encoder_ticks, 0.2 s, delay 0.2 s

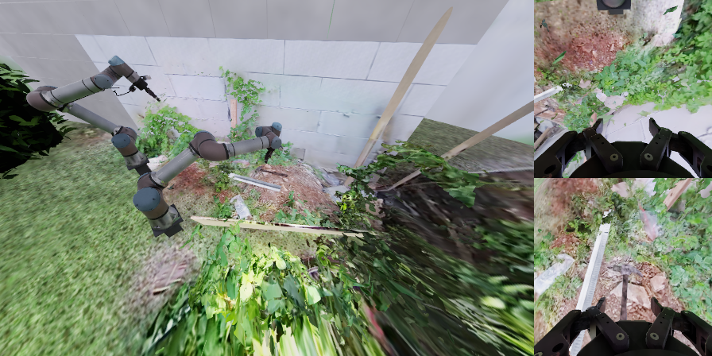R joints 78 -25 30 -82 -86 51, 829 -408 167, -19 10 -98, 88 46 -13, 87. L joints 71 -125 113 -103 -82 -15, 379 428 540, 47 -2 -88, 2 100 -1, 88. Camera 137 -1172 998, 47 52 -71, 74 -67 0
2933,1758,2390,1111,1067,2629,87,2855,622,3329,871,1112,1872,88

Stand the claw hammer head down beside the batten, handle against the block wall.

2922,1783,2347,1149,1080,2638,87,2855,622,3329,871,1112,1872,88
